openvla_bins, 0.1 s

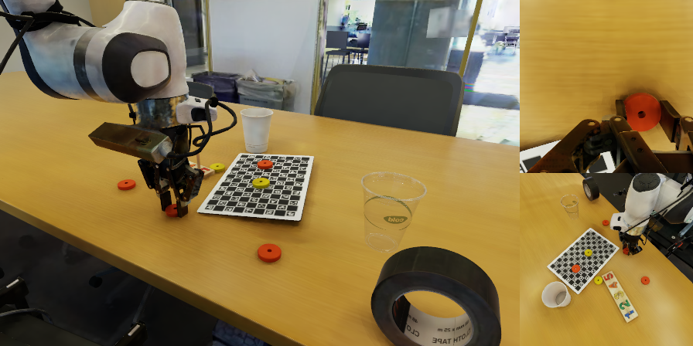R -163 65 639, -1 90 43, -86 -22 45, 37. Camera 352, 1 -90 -43

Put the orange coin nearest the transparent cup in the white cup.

128 119 124 128 128 128 1
